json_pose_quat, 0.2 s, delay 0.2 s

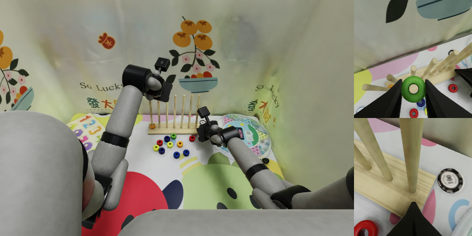R 618 -54 24, 66 35 -66, 47 -88 1, 0. L 616 108 245, 66 -24 -71, -36 -93 -2, 27. Base. Camera 67 60 667, 70 0 -71, 0 -100 1
{"right": {"position": [0.618, -0.054, 0.024], "rotation": [0.097, -0.885, -0.221, -0.399], "gripper": 0.000}, "left": {"position": [0.616, 0.108, 0.245], "rotation": [0.062, 0.908, -0.170, 0.377], "gripper": 0.027}, "base": [0.000, 0.000, 0.000]}

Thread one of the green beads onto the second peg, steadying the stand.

{"right": {"position": [0.617, -0.053, 0.023], "rotation": [0.098, -0.884, -0.221, -0.400]}, "left": {"position": [0.633, 0.120, 0.247], "rotation": [0.064, 0.911, -0.169, 0.370], "gripper": 0.022}}
